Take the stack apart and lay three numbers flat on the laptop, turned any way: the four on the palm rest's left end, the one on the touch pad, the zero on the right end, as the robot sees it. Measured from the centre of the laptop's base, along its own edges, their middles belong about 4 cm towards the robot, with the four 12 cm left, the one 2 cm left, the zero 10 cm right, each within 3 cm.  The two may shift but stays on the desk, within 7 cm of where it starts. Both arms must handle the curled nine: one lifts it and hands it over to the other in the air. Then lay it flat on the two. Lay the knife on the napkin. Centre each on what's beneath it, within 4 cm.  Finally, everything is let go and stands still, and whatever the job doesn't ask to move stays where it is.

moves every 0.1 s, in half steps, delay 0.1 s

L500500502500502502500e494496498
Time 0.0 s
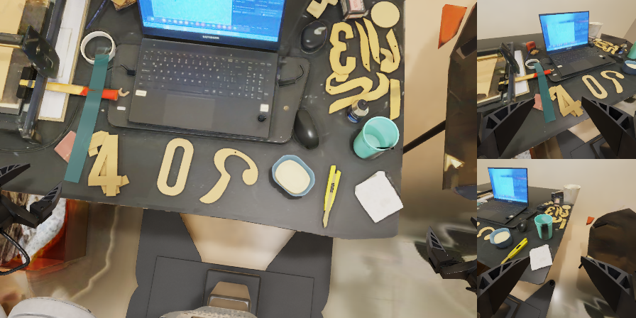C577 R608706262484558580598499520089e585638145 L400706290540559570587499451090e420689184

L503500510504508506500e478488493
L509502520507516510500e457472486
L517508525507522510500e437458481
L529510529508526510500e423442480
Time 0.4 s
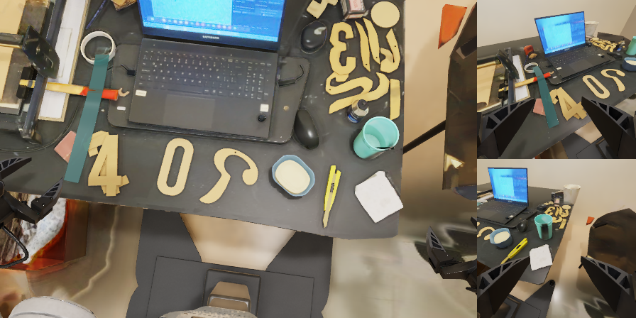C577 R608706262484558580598499520089e585638145 L401706294543557570583506445090e414685183

L539516526510526505500e415428482
L547526522508524498500e409416491
L551538515503518490500e408408505
L550546507497512486500e413406516
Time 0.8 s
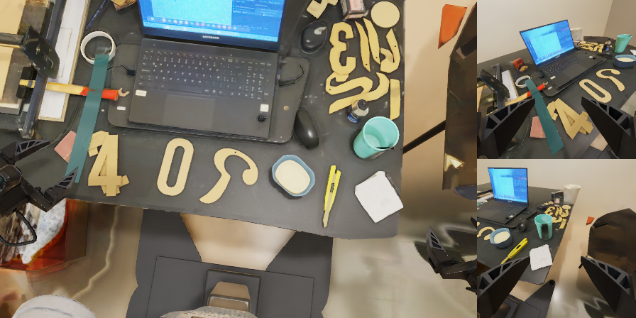C577 R608706262484558580598499520089e585638145 L410707301554549568573512433090e398671181

L542556498493504484500e421408530
L528564493489496483500e430412540
L513572483483490483500e440422547
L499572480483486489500e454434548
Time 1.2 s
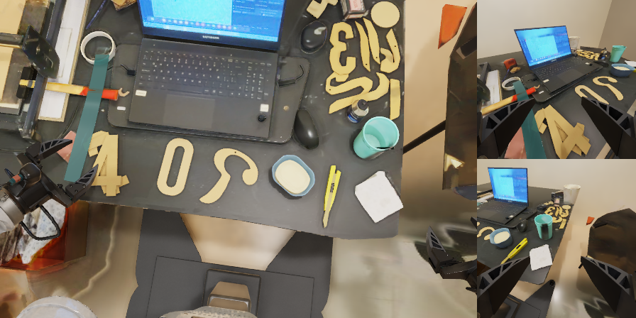C577 R608706262484558580598499520089e585638145 L417716303559542568575501434090e383653186

L491568476484486493500e466448546
L489556477486488495500e476464537
L491536482490494499500e487480523
L497518490e495492510
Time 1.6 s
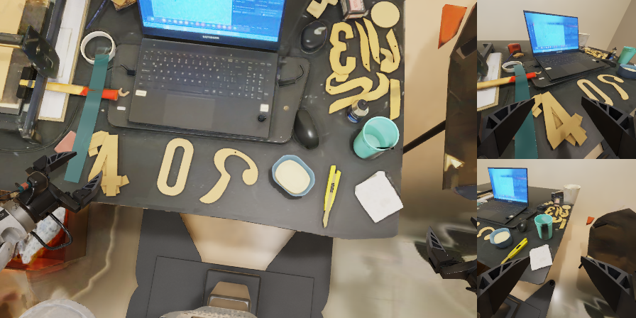C577 R608706262484558580598499520089e585638145 L415727300555545570581491442090e376644194

L500506498
hold
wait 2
L502500504500498498500e498500504
L509498520498496496500e495498516
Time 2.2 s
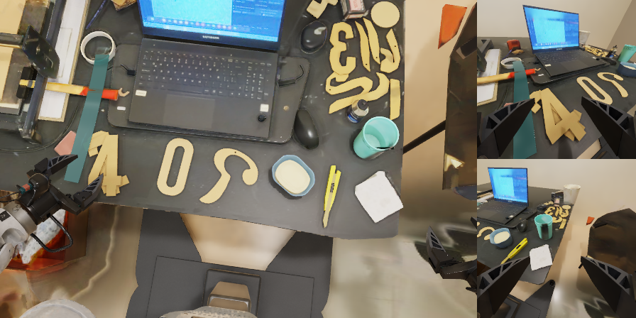C577 R608706262484558580598499520089e585638145 L415728300555546570582490443090e375643196

L520496539494492494500e488498535
L531494557490490493500e485494553
L541496562488490493500e483490569
L545500562484490495500e484484581
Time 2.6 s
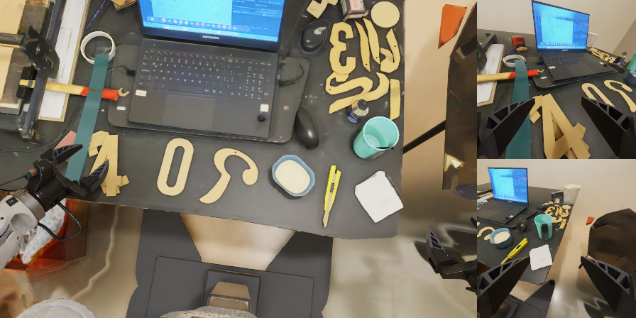C577 R608706262484558580598499520089e585638145 L418728308551548571585483451090e373642204

L549508554476490497500e487476591
L548516542470488502500e493468596
L541522526466490508500e499460598
L530526508465492514500e507452598
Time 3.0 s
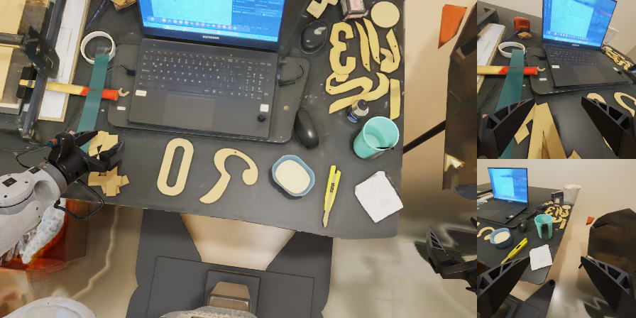C577 R608706262484558580598499520089e585638145 L425732318543562566590474466090e371636222

L516526495465494520500e513446593
L505532472461496526500e520442587
L483516473468494532500e524440575
L476506469471496529500e527442563
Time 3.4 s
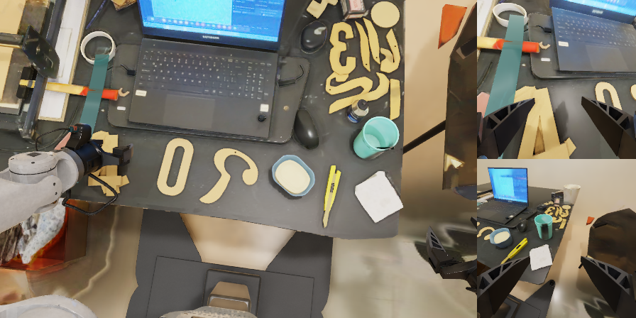C577 R608706262484558580598499520089e585638145 L426739315526584548596481480090e374626240

L468506460471498527500e527446551
L467496472479498525500e526454539
L473494477485498521500e519466527
L483496485491500512500e513480515
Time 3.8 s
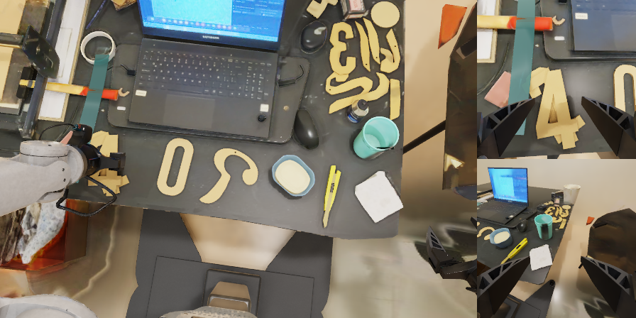C577 R608706262484558580598499520089e585638145 L419740308507595532599497486090e379616249

L496498494e504490506
hold
hold
hold
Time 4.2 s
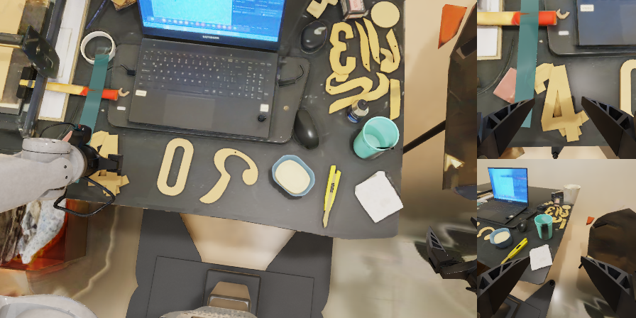C577 R608706262484558580598499520089e585638145 L417740306504596529599500486090e380615251

hold
L502510498500500500487
L500522500500502500487
L498530498500502500493
L498530498
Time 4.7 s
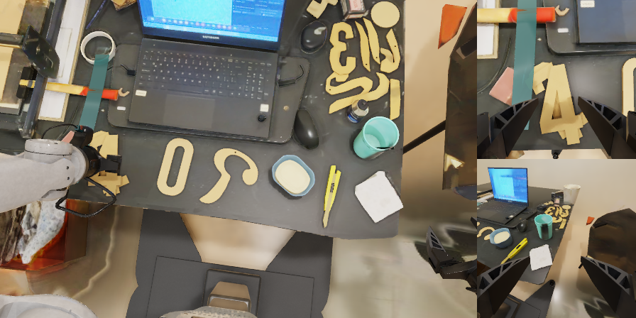C577 R608706262484558580598499520089e585638145 L418742306504596529599500486078e381615253

L500522496
L500518498
L500520500
L498514500
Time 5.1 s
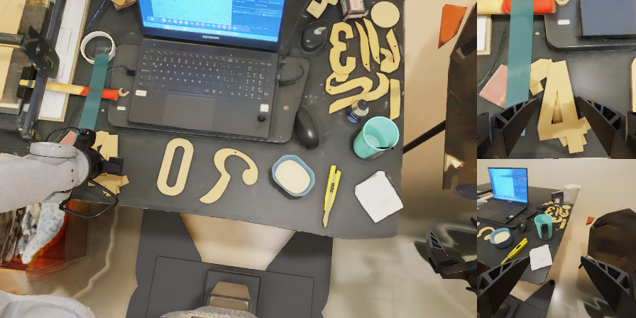C577 R608706262484558580598499520089e585638145 L418747306504596529599500485077e382617256

L498506498
L500502502
L500502502500500500460
L500502502500500500460
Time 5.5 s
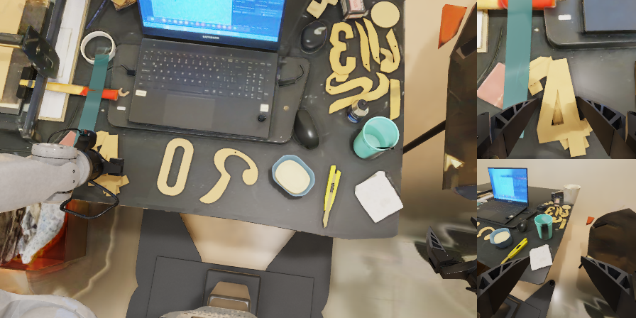C577 R608706262484558580598499520089e585638145 L417748306504596529599500485070e382618257

L500500502500500500460
L500500502500500500460
L500500502500500500460
L500500502502500500460
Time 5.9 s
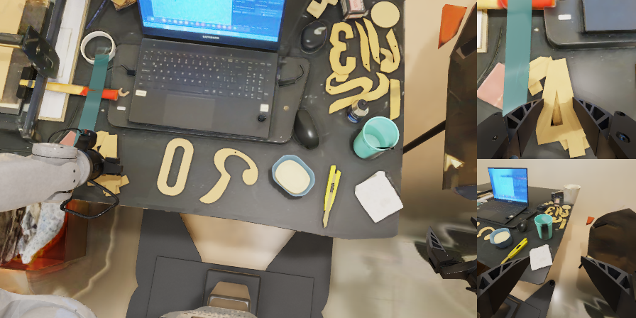C577 R608706262484558580598499520089e585638145 L417748306504596529599500485056e383618257

L500488500
L500478498
L500470502
L500468504
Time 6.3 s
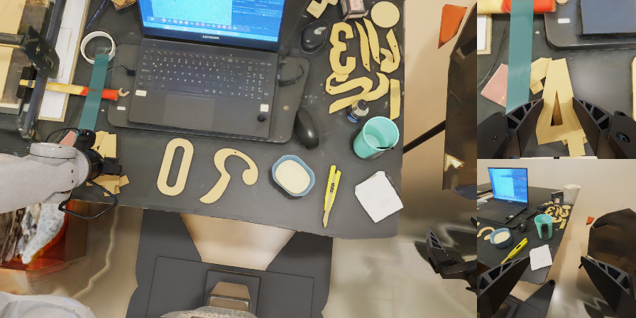C577 R608706262484558580598499520089e585638145 L417745306504596529599501485056e382617255

L502468506
L502474506
L502486504
hold
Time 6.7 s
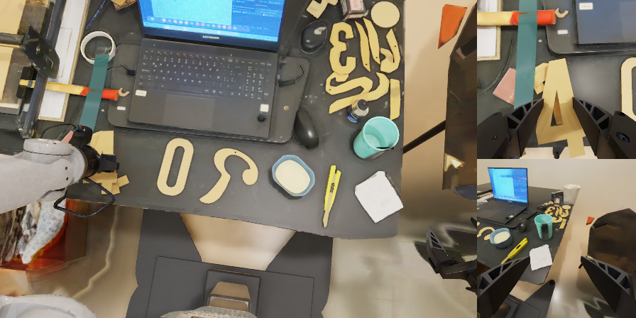C577 R608706262484558580598499520089e585638145 L418740306504596529599501485056e380615251

hold
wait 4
L493500510498500502490e504496508
L474498539498502508490e522486531
L466492584501504514490e545476562
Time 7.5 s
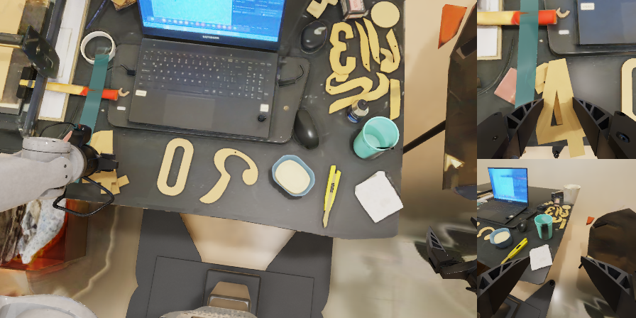C577 R608706262484558580598499520089e585638145 L416740308503596528599501485056e382614253

L482486617501508516490e571478589
L525484639501512512490e593488601
L581490644502516504490e609504605
L635500629502518494490e615522594
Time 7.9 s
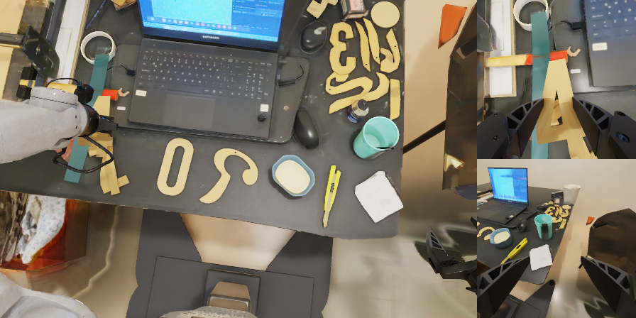C577 R608706262484558580598499520089e585638145 L417737332497596529598509481056e396611269

L663510598499518488490e610534577
L655516562497514488490e591536555
L606514531497510490490e560526533
L547508510500504496490e525512513
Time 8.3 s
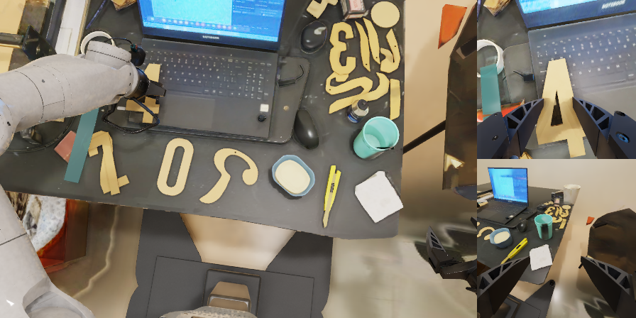C577 R608706262484558580598499520089e585638145 L443737350506596528596502472056e414615283

L508504502
L506502500
L506502500
L506500502
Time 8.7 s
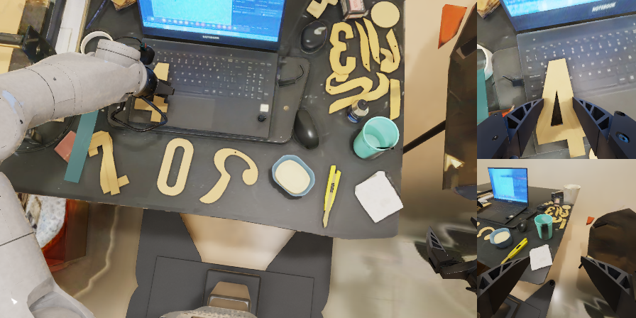C577 R608706262484558580598499520089e585638145 L449738351508596528596500471056e417617284

L506500502
L504500502
L504500502
L504500502
L504500502
L504500502
L504500500
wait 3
L502508500
L500516500
L500516500
L500510500
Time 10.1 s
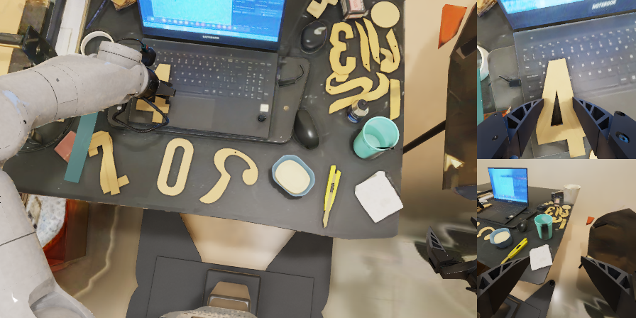C577 R608706262484558580598499520089e585638145 L449740351508596528596500470056e418618285

L500506502e518494505
L500504502500502500517e520490505
L496500502500502502517
L496488502500500500514
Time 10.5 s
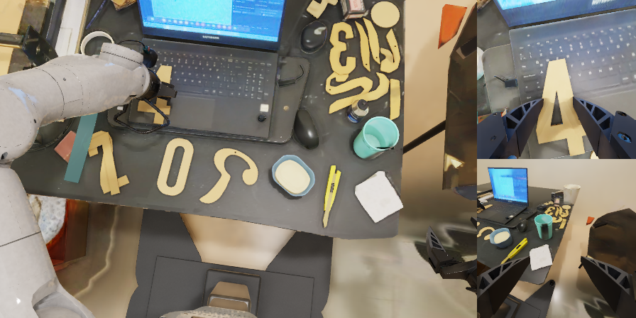C577 R608706262484558580598499520089e585638145 L450741351509596528595500470064e420617286

L496476502
L496470502500500500466
L494468500500500500466e506470496
L494468500500498500480e508468494
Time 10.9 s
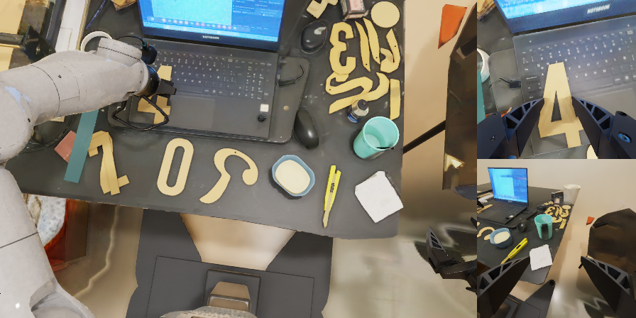C577 R608706262484558580598499520089e585638145 L450737351510596527595499469050e420615285

L496480504
L498492502
hold
hold
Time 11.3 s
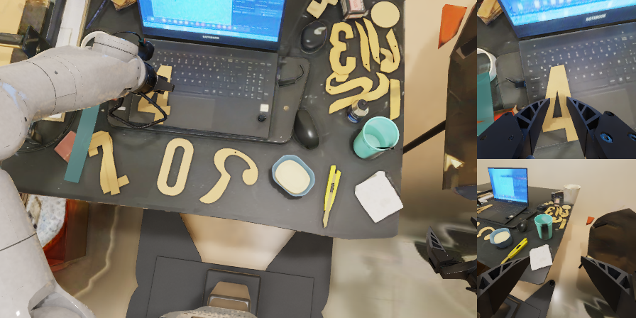C577 R608706262484558580598499520089e585638145 L449734351509596528595499470038e420611284

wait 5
L490504495502498500500e496498498
L467510478502490500500e482492491
L435518451502478500500e461486482
L414522424504468500500e447482473
L405526397502462500500e438480463
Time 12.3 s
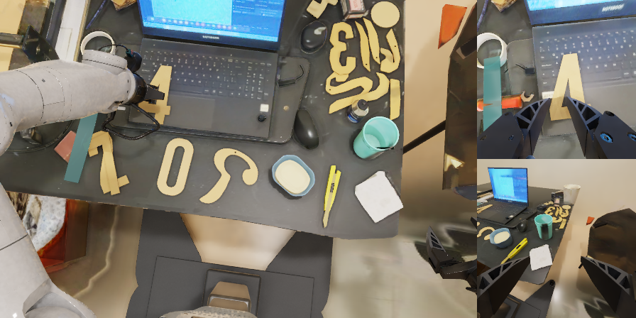C577 R608706262484558580598499520089e585638145 L440736344506595531598500481038e415609282

L410524376498456498500e436482459
L421520366496454498500e438486457
L441516371496460498500e444490459
L462510392496468498500e456494466
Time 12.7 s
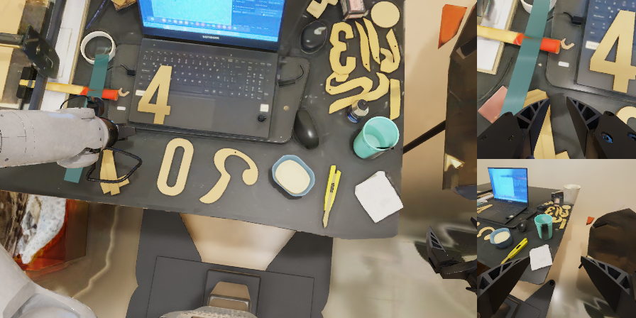C577 R608706262484558580598499520089e585638145 L423741319496595531599501512038e404606274

L480504431496478498500e473496477
L495500472498492498500e488498491
hold
hold
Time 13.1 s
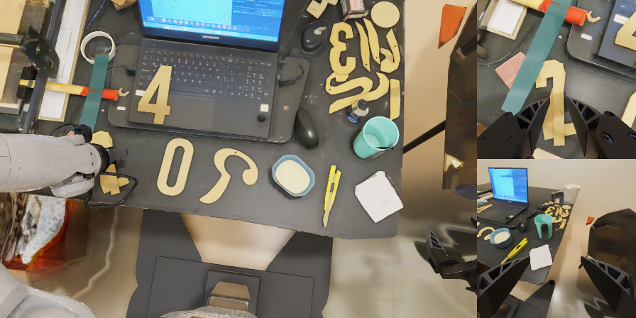C577 R608706262484558580598499520089e585638145 L419742307493596528597501524038e399605270

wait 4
L500512500
L500524500
L500532498
L500520500
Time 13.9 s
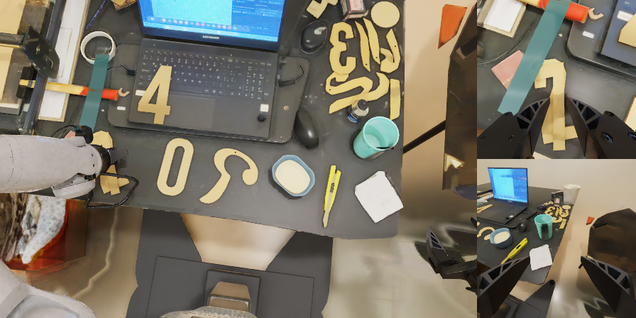C577 R608706262484558580598499520089e585638145 L419745307493596529597500524038e399607271

L502514500
L502514502e492518500
L500512500e490516499
L500508498
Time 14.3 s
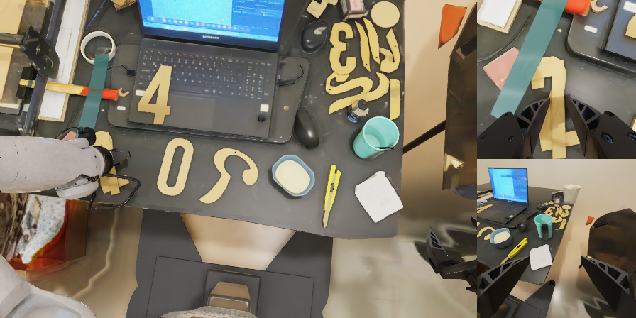C577 R608706262484558580598499520089e585638145 L419748307493596529597500524038e399610272

L500504500500498500462
L500502502500498500462
L500502500500500500479
L498502500500500500481
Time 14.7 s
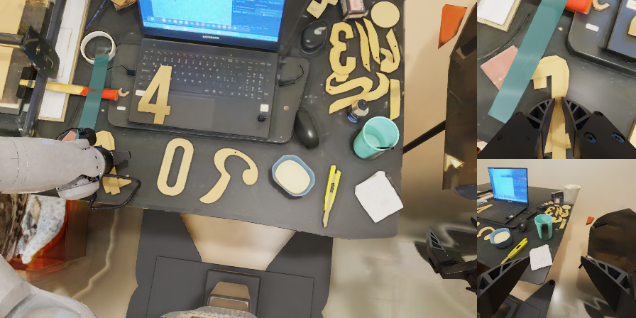C577 R608706262484558580598499520089e585638145 L419749307493596529597500524020e398611272

L498502500500500500481
L498502498500500500481
L498502498500514500490
L498502498500530500490
L496502496498534502490
L494502496498534502490
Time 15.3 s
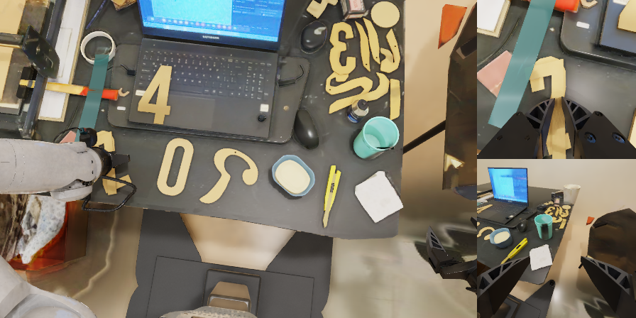C577 R608706262484558580598499520089e585638145 L419749308497595530599499513020e398611272

L496502496498534502490
L500500494498534502490
L508500494498520502490
L514500493
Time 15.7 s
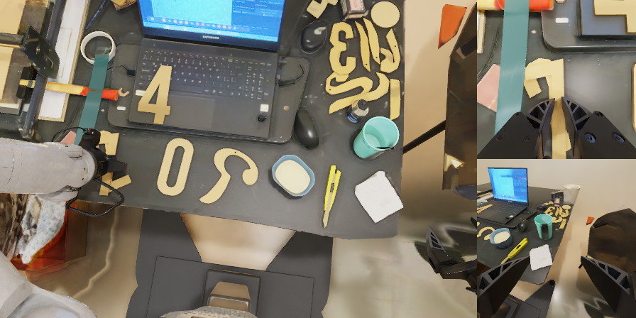C577 R608706262484558580598499520089e585638145 L420749307504596529599500487020e401608273

L516500495
L510488497
L504476500
L500470502
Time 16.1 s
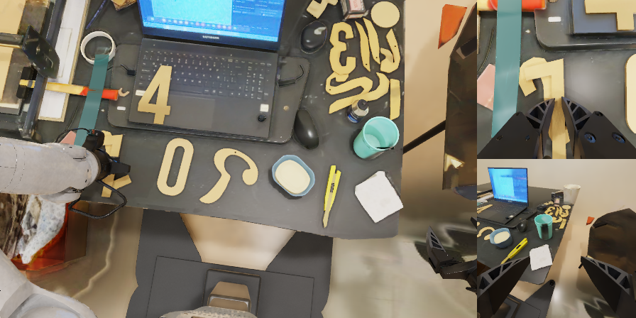C577 R608706262484558580598499520089e585638145 L422747306504596529599500485020e402607273

L500468504
L500468504
L500472504
L500484502
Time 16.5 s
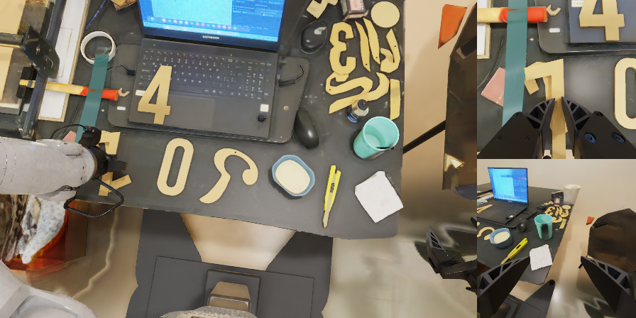C577 R608706262484558580598499520089e585638145 L422741306504596529599500485020e401602271

L498494502
hold
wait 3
L499500514500500502490e508500506
L501496554502502508490e529502523
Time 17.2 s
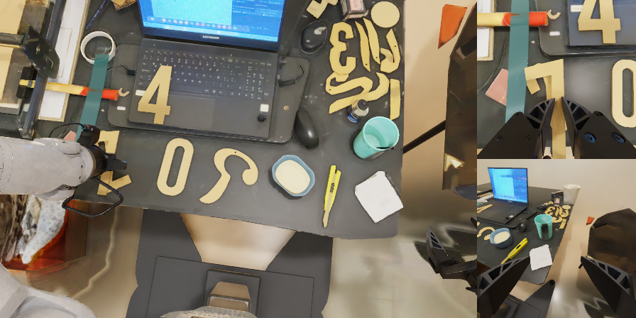C577 R608706262484558580598499520089e585638145 L422740306504596529599500486020e402601271

L519492603505508514490e558506543
L557490637507512516490e585516558
L612492647507512510490e603528563
L669496630502514500490e615540558
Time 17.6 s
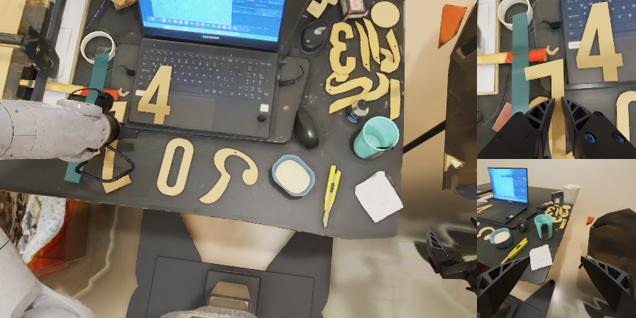C577 R608706262484558580598499520089e585638145 L429738328497595531598509482020e414603278

L707502596500514492490e615546548
L715508557495512488490e604550535
L687510520493510486490e583544522
L622508504495508488490e553530511
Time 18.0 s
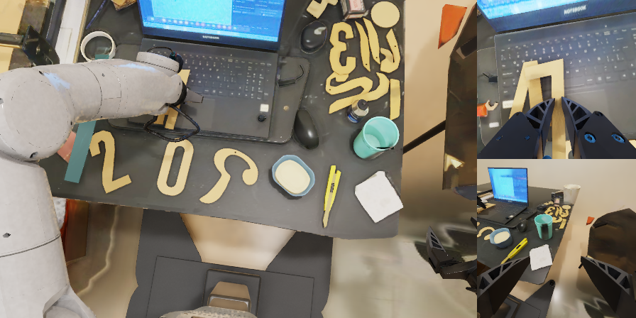C577 R608706262484558580598499520089e585638145 L468737346504595530597503474020e435610287

L548506496498504496490e520514505
L510504497
L504502500
L504502500
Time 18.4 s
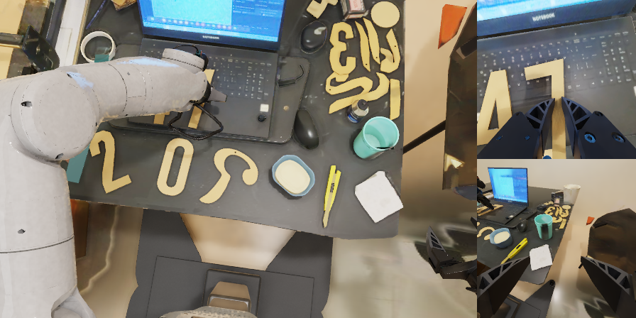C577 R608706262484558580598499520089e585638145 L478738346508596528596500472020e440613288

hold
hold
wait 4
L502508498
L504516496
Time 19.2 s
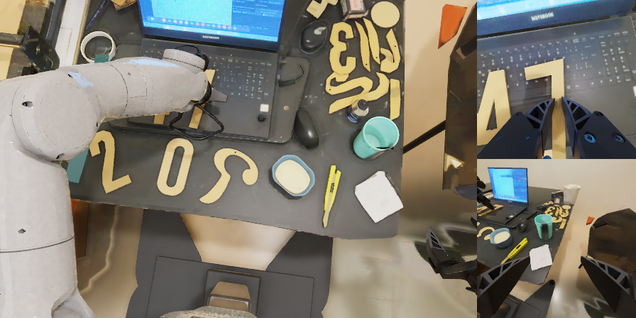C577 R608706262484558580598499520089e585638145 L479738346508596528596500472020e441614288

L502516494
L502510496
L500506500
L500504502500500500517
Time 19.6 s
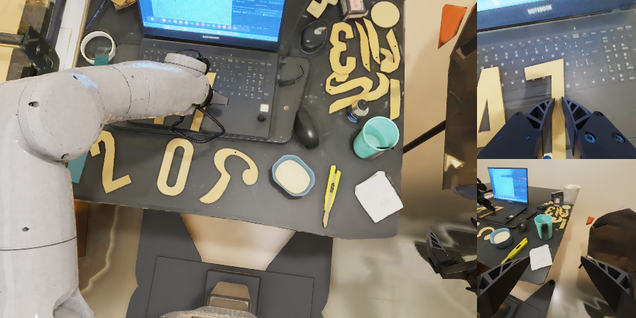C577 R608706262484558580598499520089e585638145 L479741345508596528596500472020e441615289

L500502502500500500517
L500488500500500500513e486498499
L500476498e482488497
L498470500500500498506
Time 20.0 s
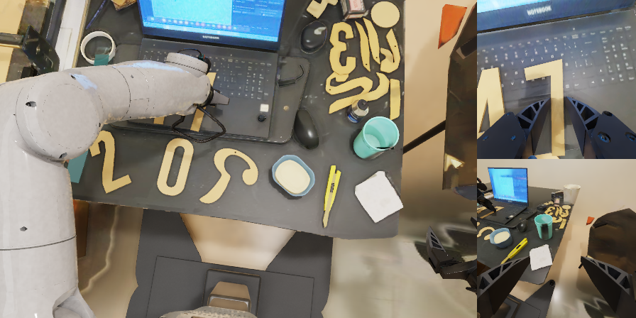C577 R608706262484558580598499520089e585638145 L480740345508596528596500472036e440615289

L498468502500500500505
L498468502
L500480502
L498492502
